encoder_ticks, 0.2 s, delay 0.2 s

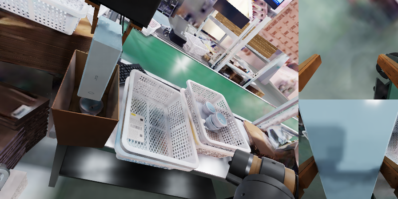R joints 94 105 70 55 24 93 26, 608 -238 360, 0 1 -100, -54 -84 0, 60. L joints -84 -90 106 -103 18 47 -21, 270 411 -401, 21 -1 -98, 0 -100 1, 72. Base. Head -49 54. Camera 330 -29 509, 33 -73 -60, -58 -66 48
3114,3248,2846,2669,2324,3111,2344,60,1098,1020,3251,872,2255,2582,1812,72,0,0,2048,1494,2668

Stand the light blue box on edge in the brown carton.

3094,3276,2859,2805,2345,2964,2313,45,1098,1020,3251,872,2255,2582,1812,72,0,0,2048,1495,2667
